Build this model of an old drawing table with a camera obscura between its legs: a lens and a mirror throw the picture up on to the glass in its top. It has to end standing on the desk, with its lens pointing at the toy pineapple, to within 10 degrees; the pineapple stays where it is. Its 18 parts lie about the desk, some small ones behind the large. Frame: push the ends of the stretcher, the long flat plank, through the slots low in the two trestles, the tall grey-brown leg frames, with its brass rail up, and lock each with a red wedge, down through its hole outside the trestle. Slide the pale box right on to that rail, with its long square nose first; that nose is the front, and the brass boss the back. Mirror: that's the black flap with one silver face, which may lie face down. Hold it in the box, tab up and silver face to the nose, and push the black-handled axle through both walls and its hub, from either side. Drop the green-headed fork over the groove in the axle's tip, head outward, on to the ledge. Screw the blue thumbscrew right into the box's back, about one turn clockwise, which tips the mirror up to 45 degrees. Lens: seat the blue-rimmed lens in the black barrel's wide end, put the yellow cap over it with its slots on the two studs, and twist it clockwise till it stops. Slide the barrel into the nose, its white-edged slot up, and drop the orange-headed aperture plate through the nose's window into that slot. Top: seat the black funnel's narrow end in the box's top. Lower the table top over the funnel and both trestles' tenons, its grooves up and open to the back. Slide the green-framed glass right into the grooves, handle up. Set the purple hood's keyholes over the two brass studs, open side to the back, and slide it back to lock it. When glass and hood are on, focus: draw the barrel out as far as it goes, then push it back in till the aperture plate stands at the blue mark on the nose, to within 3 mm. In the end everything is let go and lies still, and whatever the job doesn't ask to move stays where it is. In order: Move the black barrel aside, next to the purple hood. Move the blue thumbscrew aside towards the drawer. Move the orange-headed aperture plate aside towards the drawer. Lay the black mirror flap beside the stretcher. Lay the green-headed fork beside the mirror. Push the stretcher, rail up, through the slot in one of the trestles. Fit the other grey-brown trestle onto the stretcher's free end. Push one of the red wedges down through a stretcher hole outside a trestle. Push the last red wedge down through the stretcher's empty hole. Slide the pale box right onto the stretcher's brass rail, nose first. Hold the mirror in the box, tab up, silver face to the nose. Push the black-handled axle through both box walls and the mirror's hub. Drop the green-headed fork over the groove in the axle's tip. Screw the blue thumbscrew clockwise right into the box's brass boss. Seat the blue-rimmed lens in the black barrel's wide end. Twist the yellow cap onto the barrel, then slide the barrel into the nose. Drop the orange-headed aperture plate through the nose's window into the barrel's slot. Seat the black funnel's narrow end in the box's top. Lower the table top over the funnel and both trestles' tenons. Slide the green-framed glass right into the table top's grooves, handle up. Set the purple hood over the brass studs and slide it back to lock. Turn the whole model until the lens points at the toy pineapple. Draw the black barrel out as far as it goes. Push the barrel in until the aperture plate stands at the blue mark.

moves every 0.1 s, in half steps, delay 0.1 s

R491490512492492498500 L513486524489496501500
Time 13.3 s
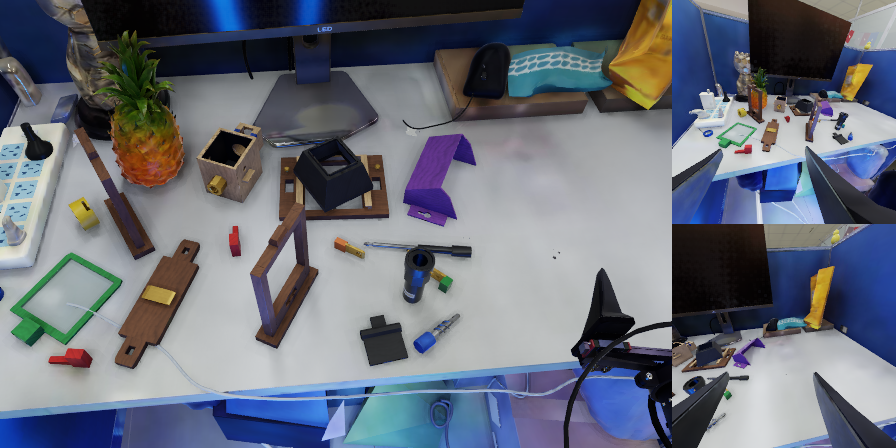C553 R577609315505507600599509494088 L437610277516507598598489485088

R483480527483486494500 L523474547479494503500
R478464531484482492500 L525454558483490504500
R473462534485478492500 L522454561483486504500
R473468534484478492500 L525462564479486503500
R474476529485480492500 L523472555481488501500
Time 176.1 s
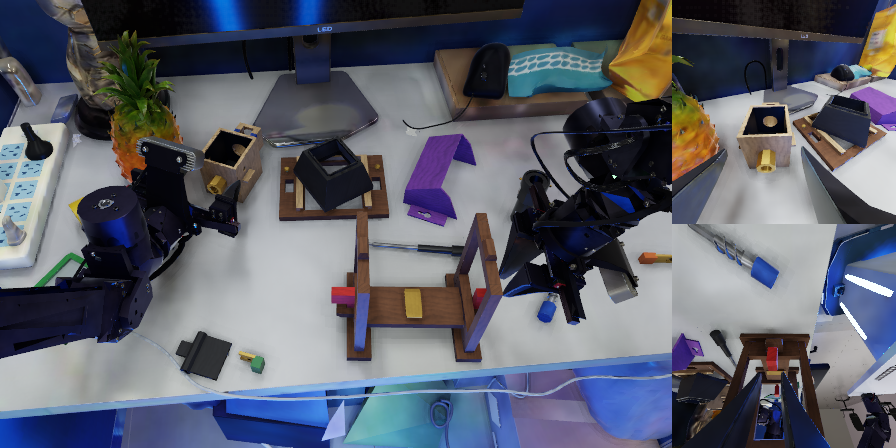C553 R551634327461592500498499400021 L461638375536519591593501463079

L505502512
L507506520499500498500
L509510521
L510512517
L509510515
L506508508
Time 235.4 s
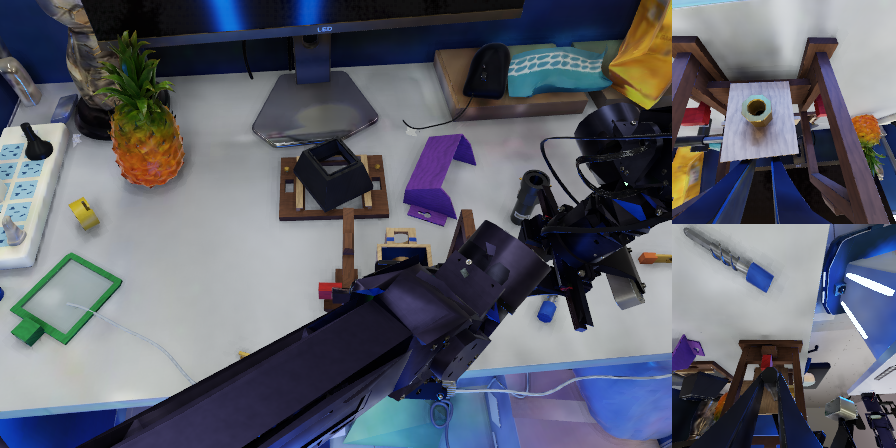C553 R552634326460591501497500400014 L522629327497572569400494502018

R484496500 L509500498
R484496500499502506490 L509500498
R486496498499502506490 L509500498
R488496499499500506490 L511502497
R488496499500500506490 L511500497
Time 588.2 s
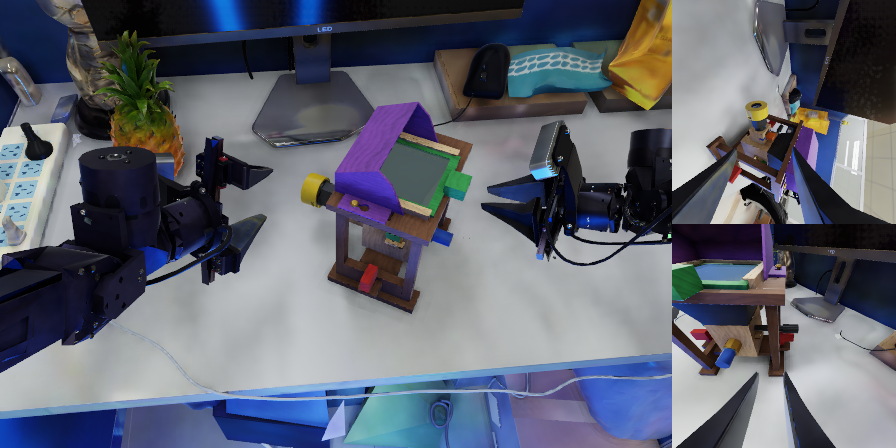C553 R551633359415535539542501591026 L483619350557542571516410540059

hold
hold
hold
hold
hold
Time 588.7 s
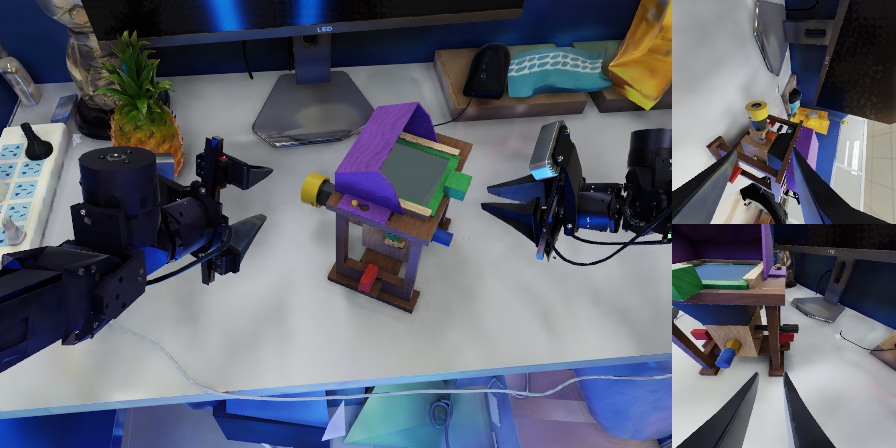C553 R551633359415535539542501591026 L483619350557542571516410540059

done
